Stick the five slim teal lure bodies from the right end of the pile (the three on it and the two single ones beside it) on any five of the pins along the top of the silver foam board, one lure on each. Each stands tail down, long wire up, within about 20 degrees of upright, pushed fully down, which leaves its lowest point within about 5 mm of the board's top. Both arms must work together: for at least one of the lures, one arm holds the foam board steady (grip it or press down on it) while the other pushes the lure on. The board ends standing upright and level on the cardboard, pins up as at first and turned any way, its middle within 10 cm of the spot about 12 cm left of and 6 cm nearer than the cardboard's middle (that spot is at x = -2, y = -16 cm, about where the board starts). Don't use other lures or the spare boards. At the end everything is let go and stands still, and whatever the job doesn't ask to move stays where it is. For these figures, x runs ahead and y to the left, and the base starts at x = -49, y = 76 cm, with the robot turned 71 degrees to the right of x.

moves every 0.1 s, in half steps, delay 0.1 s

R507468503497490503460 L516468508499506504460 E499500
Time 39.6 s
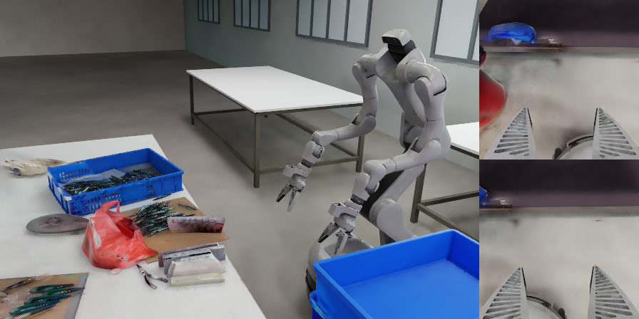C521 R557764769454586479463502593119e672660805 L597767667454587485465498594119e712660696 E500533

R513434505495482507460 L531434514499512508460
R526410512495474509460 L549414523499518508461
R532402512493470508470 L559406526498518510486
R531392520492468510478 L562396529498520510494
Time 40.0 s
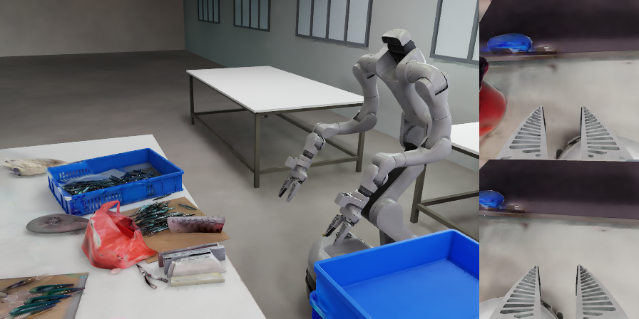C521 R559750769452582469451504587059e676659816 L602752669447584488473497596064e724656695 E500533

R533388521493468512495 L568392530498522510500
R534386517493466512500 L568388530496522511500
R534384511491466512500 L567390533496522511500
R533386510491466512500 L561390536498522512500
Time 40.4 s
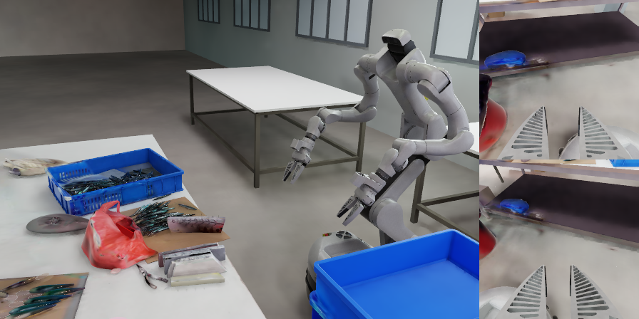C521 R564726772454576454433504574044e680654836 L613729673439579493487498599061e744645692 E500533

R533390508491466512500 L560392535498522512500
R530402507494470511500 L554404533498520510500
R530412505495472509500 L549414533499518508500
R525428501495476507500 L541430528500516506500
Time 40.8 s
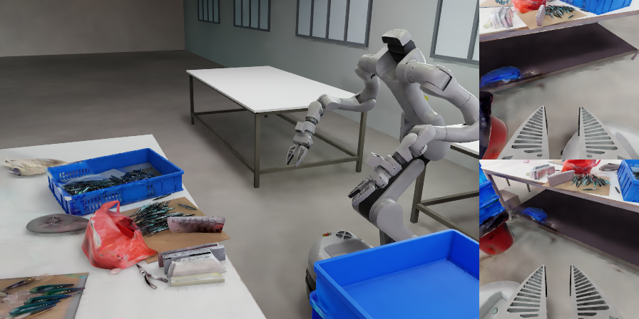C521 R569704775459570441418501558044e682646850 L623708678432573500501500600061e761629691 E500533

R522442499496482505500 L533444525500514506500
R513468499497490503500 L520470516501508503500
R508490496 L508490512
R503498497 L502498505
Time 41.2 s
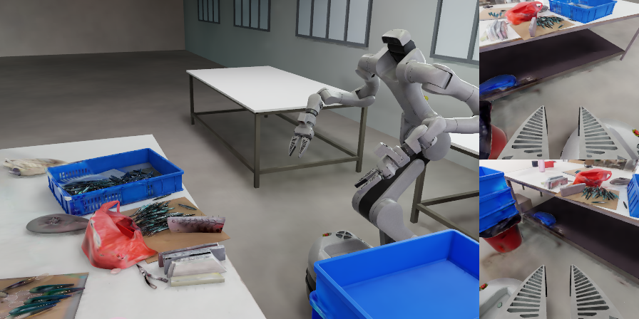C521 R571695775463567436413500549044e682642855 L628699681430571505508501600061e768619692 E500533

hold
hold
hold
hold
hold
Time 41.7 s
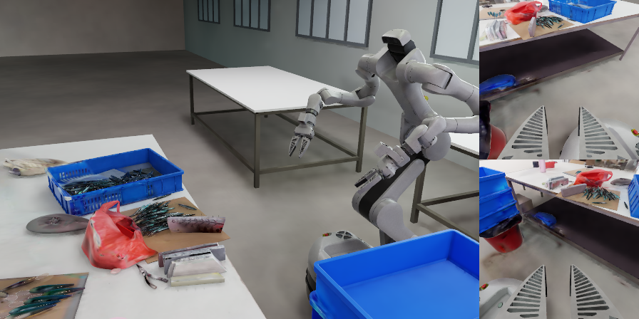C521 R572695775464567435413500549044e681642855 L628699681430571505508501600061e768619692 E500533

hold
B505500500
B510499501
B515498501
B518497501
B520497501
B521496502
B521496502
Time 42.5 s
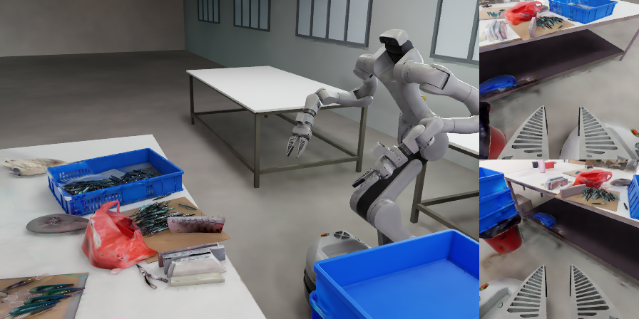C521 R568695774464567435413500549044e678642854 L625699680430571505508500600061e765619691 E500533

B522495502
B522495502
B522495502
B522495502
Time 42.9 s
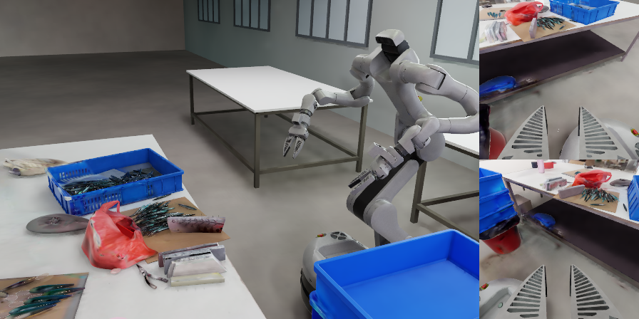C521 R563695773464567435413500549044e673642853 L620699679430571505508500600061e760619691 E500533

B522495502
B522495502
B522495502
B521495502
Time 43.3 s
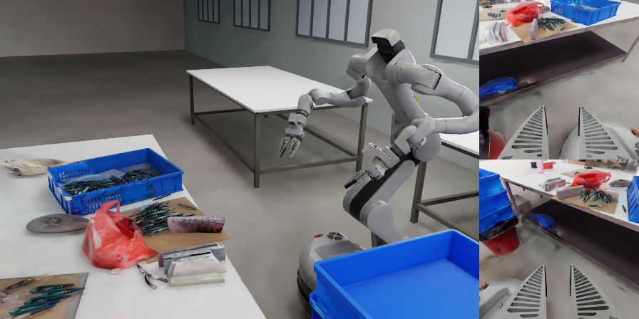C521 R558695771464567435412500548044e668642852 L616699678430571505508500600061e755619690 E500533

B521495502
B521495502
B521495502
B522495502
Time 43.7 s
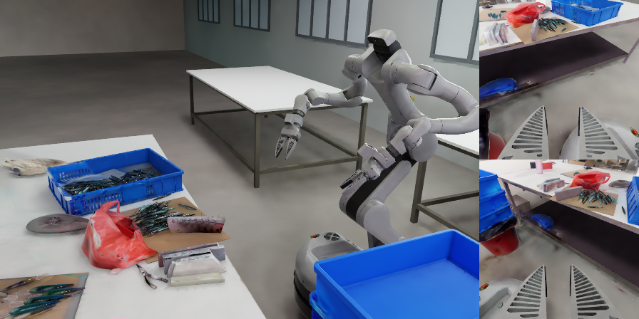C521 R553695770464567435412500548044e662642851 L611699677430571505507500600061e751619689 E500533

B522496502
B522496502
B522496502
B522495502
